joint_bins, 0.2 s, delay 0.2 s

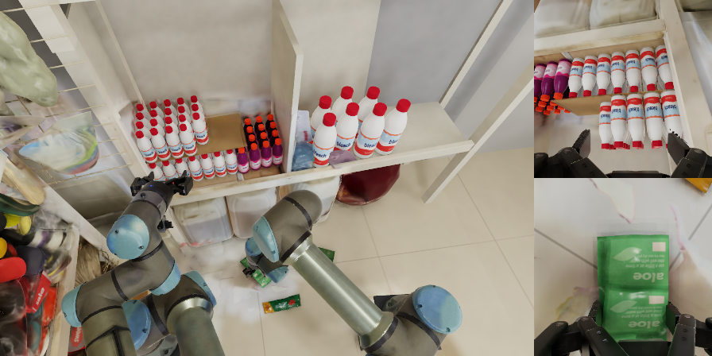R joints 131 -9 96 -178 -91 4, 314 76 8, 0 0 -100, -62 78 0, 72. L joints -62 -33 -152 -30 65 18, 372 300 744, 85 -1 -52, 3 100 1, 87. Camera -131 47 1477, 54 -3 -84, -5 -100 0

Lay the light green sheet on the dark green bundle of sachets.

126 117 140 128 128 126 140 128 128 128 128 128 128 254
